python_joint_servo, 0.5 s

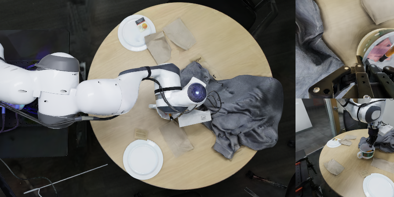R joints -20 57 17 -78 -21 131 -97, 710 -89 76, -4 -2 -100, -99 -17 4, 7. Camera 552 -211 1381, 0 12 -99, 100 -4 0
arm.servo_j([-0.350, 1.001, 0.303, -1.366, -0.367, 2.283, -1.690])
arm.gripper.move(0.007)

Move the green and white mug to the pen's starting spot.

arm.servo_j([-0.351, 1.001, 0.303, -1.365, -0.357, 2.285, -1.694])
arm.gripper.move(0.030)
